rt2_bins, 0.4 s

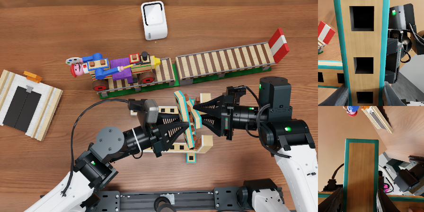R 209 -75 271, 20 94 -28, -60 -11 -79, 31. L 184 -33 285, 34 -94 1, -75 -26 61, 31. Camera 22 33 910, 31 -2 -95, -3 -100 1

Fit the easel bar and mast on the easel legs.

0 130 131 128 128 128 128 255 127 128 128 128 128 128 255
